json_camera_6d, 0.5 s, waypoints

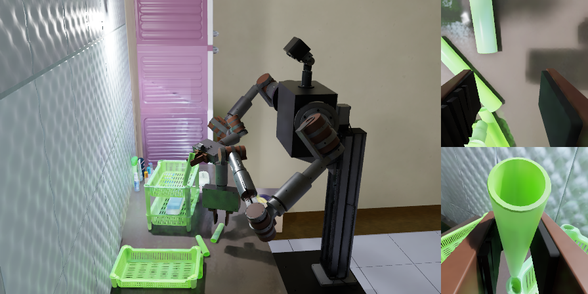R -118 59 1706, -75 40 -52, -64 -28 72, 18. L 4 294 1667, 0 94 34, 96 10 -25, 37. Camera 958, 0 -94 -34
{"right": {"position": [-0.118, 0.059, 1.706], "rotation": [-0.146, -0.871, -0.468, -0.640, -0.278, 0.717], "gripper": 0.018}, "left": {"position": [0.004, 0.294, 1.667], "rotation": [0.268, -0.329, 0.906, 0.963, 0.096, -0.251], "gripper": 0.037}}

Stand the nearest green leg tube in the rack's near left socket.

{"right": {"position": [-0.113, 0.070, 1.714], "rotation": [-0.145, -0.868, -0.475, -0.637, -0.286, 0.716], "gripper": 0.000}, "left": {"position": [0.004, 0.294, 1.667], "rotation": [0.269, -0.329, 0.905, 0.963, 0.096, -0.251], "gripper": 0.037}}
